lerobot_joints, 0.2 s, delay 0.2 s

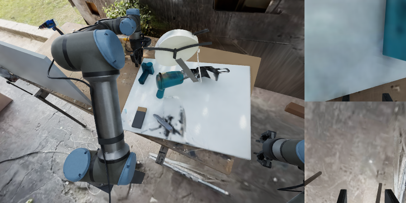R joints -41 -85 -157 -14 83 137, 327 -261 18, 24 9 -97, -97 0 -24, 50. L joints -73 -136 -68 -87 96 106, 664 474 28, -37 -2 -93, -93 0 37, 42. Camera 69 -1 759, 41 32 -85, 35 -92 -18
{"right_j1.pos": -40.7, "right_j2.pos": -84.5, "right_j3.pos": -157.0, "right_j4.pos": -14.0, "right_j5.pos": 82.8, "right_j6.pos": 137.4, "right_grip.pos": 57, "left_j1.pos": -73.3, "left_j2.pos": -135.7, "left_j3.pos": -68.1, "left_j4.pos": -86.5, "left_j5.pos": 96.2, "left_j6.pos": 105.5, "left_grip.pos": 48}

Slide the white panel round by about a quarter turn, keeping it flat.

{"right_j1.pos": -38.7, "right_j2.pos": -84.1, "right_j3.pos": -158.2, "right_j4.pos": -12.1, "right_j5.pos": 81.2, "right_j6.pos": 140.0, "right_grip.pos": 57, "left_j1.pos": -73.3, "left_j2.pos": -135.7, "left_j3.pos": -68.1, "left_j4.pos": -86.6, "left_j5.pos": 96.2, "left_j6.pos": 105.5, "left_grip.pos": 48}
